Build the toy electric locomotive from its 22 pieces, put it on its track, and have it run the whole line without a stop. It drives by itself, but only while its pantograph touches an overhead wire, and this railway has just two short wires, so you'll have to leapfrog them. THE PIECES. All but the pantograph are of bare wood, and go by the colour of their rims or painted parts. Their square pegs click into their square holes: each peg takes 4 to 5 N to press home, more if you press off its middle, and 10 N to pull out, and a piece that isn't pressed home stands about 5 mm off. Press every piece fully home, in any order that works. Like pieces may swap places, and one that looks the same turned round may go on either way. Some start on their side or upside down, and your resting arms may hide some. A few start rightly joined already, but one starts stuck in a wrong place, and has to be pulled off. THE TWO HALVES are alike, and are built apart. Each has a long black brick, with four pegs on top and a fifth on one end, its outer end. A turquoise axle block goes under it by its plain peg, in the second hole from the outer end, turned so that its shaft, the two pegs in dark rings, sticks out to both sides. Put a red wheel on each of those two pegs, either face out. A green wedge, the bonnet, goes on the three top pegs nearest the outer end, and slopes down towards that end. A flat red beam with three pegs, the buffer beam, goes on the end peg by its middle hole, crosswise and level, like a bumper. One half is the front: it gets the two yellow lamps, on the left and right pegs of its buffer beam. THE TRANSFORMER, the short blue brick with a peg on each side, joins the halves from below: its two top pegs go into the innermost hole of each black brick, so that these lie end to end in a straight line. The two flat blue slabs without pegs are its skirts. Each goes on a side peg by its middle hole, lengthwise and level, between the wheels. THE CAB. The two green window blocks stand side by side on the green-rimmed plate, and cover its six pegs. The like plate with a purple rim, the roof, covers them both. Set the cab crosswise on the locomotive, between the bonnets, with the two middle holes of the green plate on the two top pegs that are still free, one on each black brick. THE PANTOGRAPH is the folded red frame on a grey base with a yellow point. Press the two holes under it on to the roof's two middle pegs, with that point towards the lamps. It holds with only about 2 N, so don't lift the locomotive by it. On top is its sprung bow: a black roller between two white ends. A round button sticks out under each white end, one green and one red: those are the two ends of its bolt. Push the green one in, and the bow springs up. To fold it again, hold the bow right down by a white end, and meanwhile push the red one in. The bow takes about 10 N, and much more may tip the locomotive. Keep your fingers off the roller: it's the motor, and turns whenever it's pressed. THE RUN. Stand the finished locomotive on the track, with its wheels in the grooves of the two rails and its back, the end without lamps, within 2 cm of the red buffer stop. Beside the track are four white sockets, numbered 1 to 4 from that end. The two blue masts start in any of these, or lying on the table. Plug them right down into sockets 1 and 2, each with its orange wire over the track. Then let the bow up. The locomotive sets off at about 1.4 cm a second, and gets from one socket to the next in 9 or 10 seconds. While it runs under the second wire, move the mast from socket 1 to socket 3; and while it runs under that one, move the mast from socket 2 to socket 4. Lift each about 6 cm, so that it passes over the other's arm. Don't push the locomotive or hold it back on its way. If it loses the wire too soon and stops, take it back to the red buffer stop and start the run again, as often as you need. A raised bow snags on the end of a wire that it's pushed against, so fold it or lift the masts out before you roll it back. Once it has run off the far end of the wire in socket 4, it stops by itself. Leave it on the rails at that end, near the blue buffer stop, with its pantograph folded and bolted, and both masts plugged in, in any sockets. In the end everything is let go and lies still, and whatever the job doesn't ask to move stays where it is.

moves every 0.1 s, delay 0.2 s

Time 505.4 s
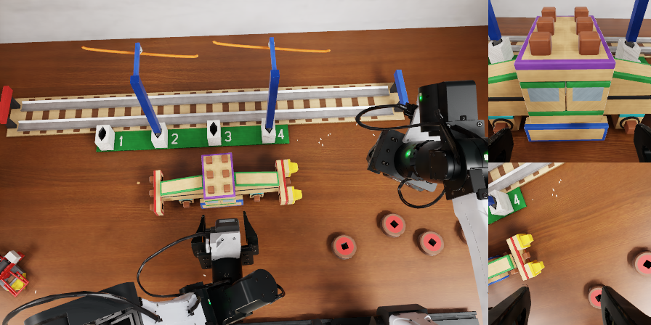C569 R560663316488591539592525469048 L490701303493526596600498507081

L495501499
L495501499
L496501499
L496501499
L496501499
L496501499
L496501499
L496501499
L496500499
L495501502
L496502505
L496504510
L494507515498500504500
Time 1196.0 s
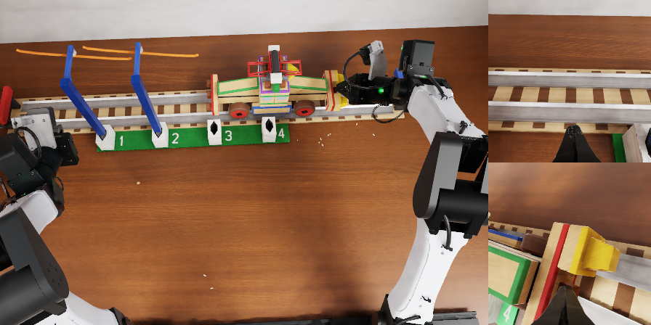C569 R555706382437562547578554532000 L399700352492547588600499509000

R467498492498500500500
R467499491497500500500
R467499492497500500500
R467499492498500500500
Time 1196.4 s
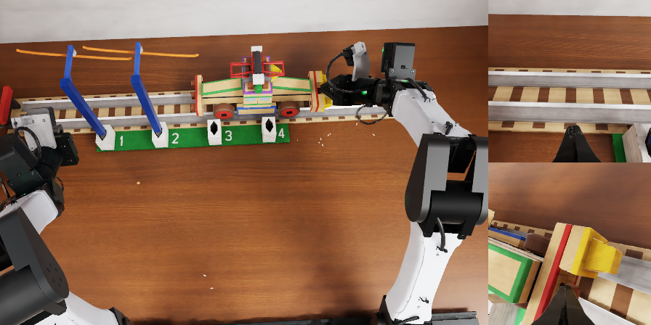C569 R545706381435560546576555535000 L399700352492547588600499509000

R467499491498500501500
R467500491
R468502491497501500500
R467505491496501500500
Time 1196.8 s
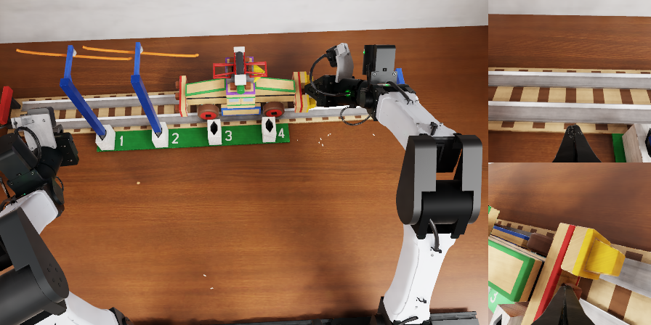C569 R536706381432558545573556538000 L399700352492547588600499509000

R467509490495501500500
R467509490495500500500
R467510490495500500500
R466509492496500501500
